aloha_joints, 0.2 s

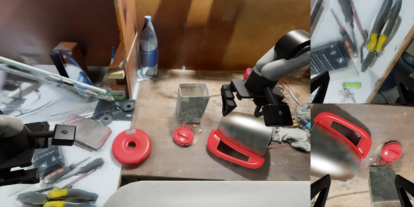R joints -57 83 -50 -132 -15 -51 -78, 347 -180 231, -1 2 -100, 1 100 2, 89. L joints -106 111 -115 -134 -6 30 -68, 226 349 181, -1 5 -100, -97 -26 0, 89. Torso joints 640. Base. Camera 66 61 557, 70 0 -72, 0 -100 0
[-1.842, 1.940, -2.003, -2.340, -0.104, 0.524, -1.184, 0.99, -1.000, 1.443, -0.869, -2.296, -0.267, -0.890, -1.357, 0.99, 0.640, 0.000, 0.000, 0.000]

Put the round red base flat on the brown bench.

[-1.842, 1.940, -2.003, -2.340, -0.104, 0.524, -1.184, 1.00, -1.000, 1.443, -0.869, -2.296, -0.267, -0.890, -1.357, 0.99, 0.640, 0.010, 0.001, 0.000]
